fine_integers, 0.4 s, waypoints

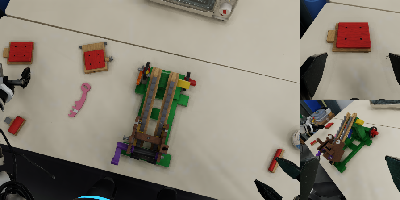R 206 -273 219, 53 81 -25, 67 -58 -46, 81. L 340 402 53, 84 18 -51, 22 -98 2, 81. Camera 143 -40 808, 25 6 -97, 23 -97 0
20574,-27319,21930,-19250,-4873,-11355,8102,33968,40182,5303,-26333,-3079,-15055,8076

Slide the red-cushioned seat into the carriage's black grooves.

20585,-27323,21945,-19224,-4850,-11366,8178,38032,41748,1539,-26107,-3095,-15005,8150
